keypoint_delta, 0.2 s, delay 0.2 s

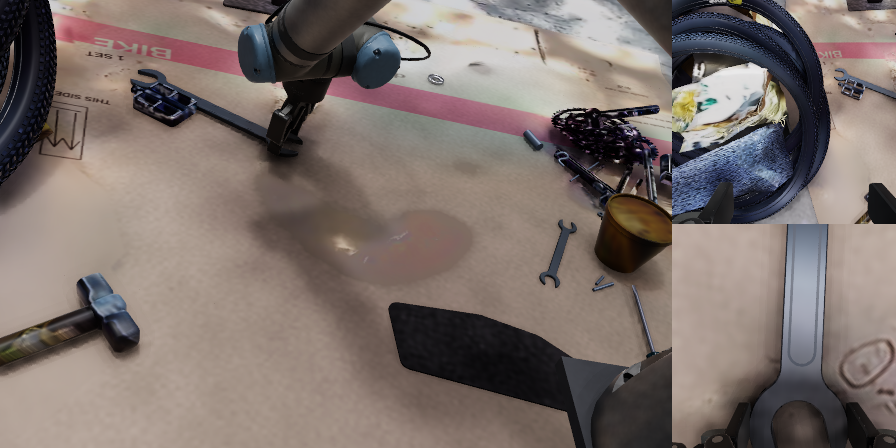R 47 686 975, -14 99 7, 41 0 91, 66. L -483 -40 621, 2 88 48, 100 0 -4, 87. Camera 708, 14 66 74, 98 -20 0

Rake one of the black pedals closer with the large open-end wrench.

R500500473516500537482500463
